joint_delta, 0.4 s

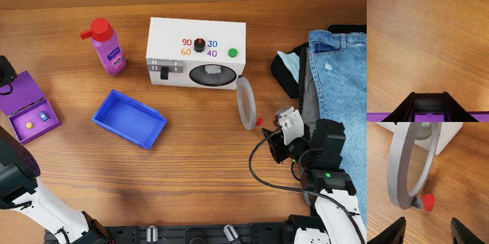R joints -7 56 21 -9 -27 -23, 275 -209 113, 70 36 -61, 46 -89 1, 40. L joints 32 118 93 -32 1 2, 443 529 121, 48 28 -84, 50 -87 0, 24. Camera 28 28 894, 33 -1 -95, -2 -100 0

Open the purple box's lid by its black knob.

R475554470570446464499 L497510509505493492493
